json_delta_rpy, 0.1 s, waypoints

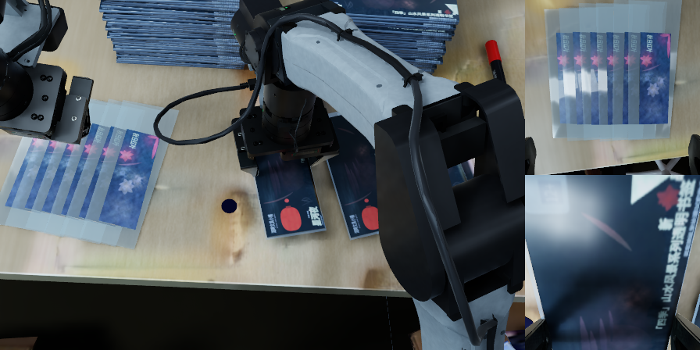R 367 -54 43, -2 -2 -100, 23 -97 2, 74. L 335 218 171, 29 -4 -96, -12 -99 1, 95. Camera -1 -7 714, 46 -3 -89, 3 -100 5

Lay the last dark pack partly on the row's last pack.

{"right": {"position": {"x": 5.5, "y": -44.4, "z": 20.5}, "rotation": {"roll": -4.3, "pitch": -1.9, "yaw": 1.3}, "grip": 0.71}, "left": {"position": {"x": 0.3, "y": 0.0, "z": 0.0}, "rotation": {"roll": 0.1, "pitch": 0.1, "yaw": 0.0}}}
